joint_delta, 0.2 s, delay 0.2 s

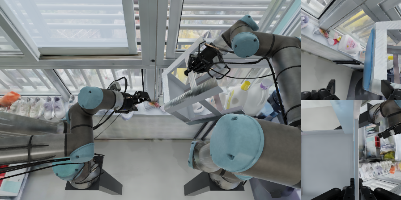R joints 75 -102 108 -79 -55 -20, 400 -159 1289, -8 62 -78, 3 78 62, 7. L joints 14 -127 149 -151 -77 88, 268 53 1213, 36 -56 -75, 22 -73 65, 83. Camera -154 15 1919, 53 1 -85, 0 -100 0

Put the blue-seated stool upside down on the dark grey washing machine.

R257447500543471419493 L500500500500500500501
